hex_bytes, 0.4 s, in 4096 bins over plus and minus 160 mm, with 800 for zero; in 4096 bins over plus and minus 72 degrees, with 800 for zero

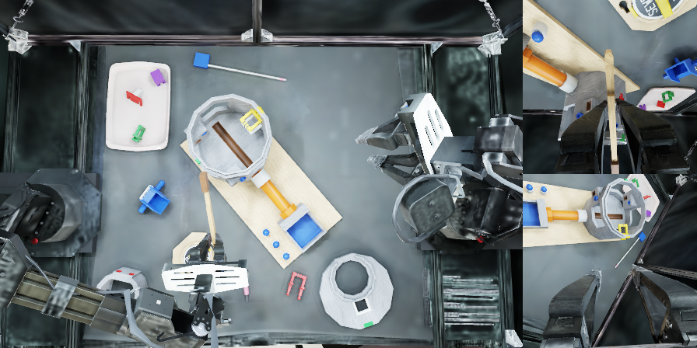R 166 489 85, -61 78 12, -54 -52 66, 33. L -84 705 -60, 2 83 55, -100 6 -6, 7. Camera 846, 2 99 10, 100 -2 0

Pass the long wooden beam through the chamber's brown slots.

C3F9A295AA2A9D96FC98B5395F774B8F04EB96CFFF
